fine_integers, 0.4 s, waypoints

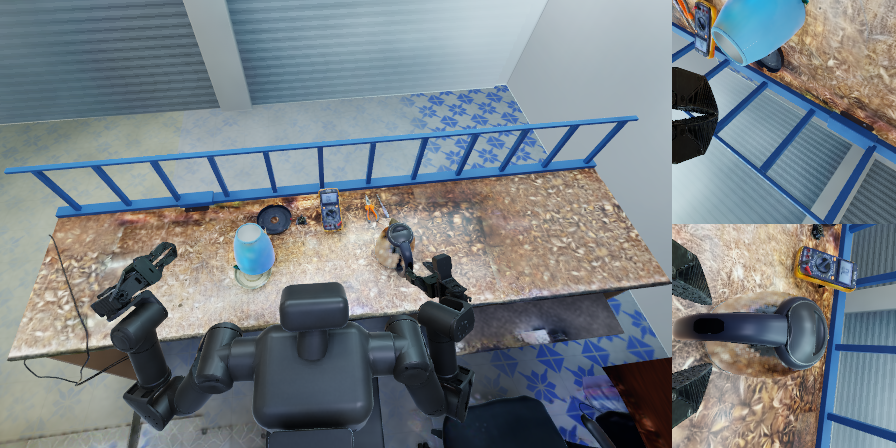R 334 -355 180, 74 23 -63, 29 -96 0, 56. L 359 440 349, 85 -23 -47, 52 53 67, 0. Camera -157 -43 1292, 52 -3 -85, -4 -100 0
33429,-35468,17978,-26966,-4044,-12830,5590,35860,44014,34907,11122,17571,3666,0

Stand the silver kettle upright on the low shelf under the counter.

37742,-33123,14129,-27263,-3535,-12652,5518,35858,44009,34904,11113,17572,3675,0
